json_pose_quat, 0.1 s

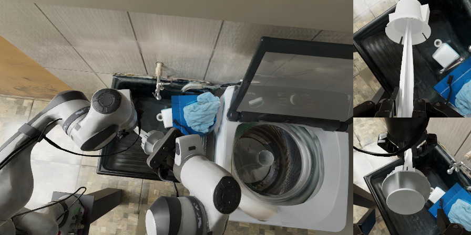R 333 -213 1001, 28 44 -85, 85 -53 1, 88. L 413 -77 892, -1 0 -100, 85 -53 0, 23. Camera 282 -260 1749, 22 2 -98, 11 -99 0
{"right": {"position": [0.333, -0.213, 1.001], "rotation": [0.127, -0.841, -0.469, -0.238], "gripper": 0.088}, "left": {"position": [0.413, -0.077, 0.892], "rotation": [0.000, 0.874, 0.487, -0.003], "gripper": 0.023}}

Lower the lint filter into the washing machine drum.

{"right": {"position": [0.337, -0.201, 0.991], "rotation": [0.136, -0.839, -0.467, -0.244]}, "left": {"rotation": [0.000, 0.874, 0.486, -0.002], "gripper": 0.000}}
